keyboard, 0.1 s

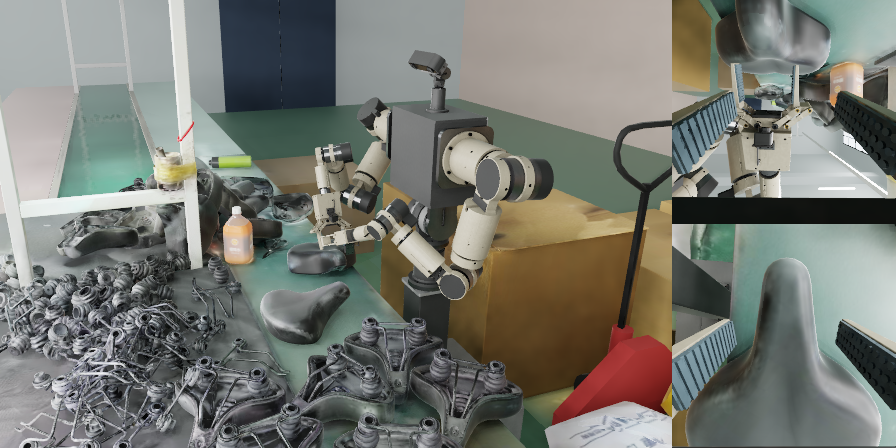R -7 776 1895, 16 92 -36, -91 0 -41, 76. L -3 715 1816, -36 41 84, -91 2 -40, 75. Camera 884, 0 34 94, 100 0 0

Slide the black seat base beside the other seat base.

R> f5 s3 i1 x1
